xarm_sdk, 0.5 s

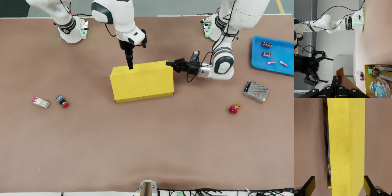R 371 -75 236, 21 3 -98, 97 13 21, 90. L 351 131 186, -18 -98 2, -1 -2 -100, 4. Camera 875 20 1044, -35 -1 -94, 0 100 -1
right.set_servo_cartesian([371.1, -75.0, 236.1, 168.0, 0.0, 97.6])
right.set_gripper_position(850)
left.set_servo_cartesian([351.0, 130.6, 186.4, -88.7, -0.6, 169.8])
left.set_gripper_position(37)

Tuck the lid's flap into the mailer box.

right.set_servo_cartesian([371.1, -75.0, 236.1, 168.1, -0.1, 97.6])
left.set_servo_cartesian([341.3, 128.6, 163.2, -98.0, 24.0, 168.4])
left.set_gripper_position(1)
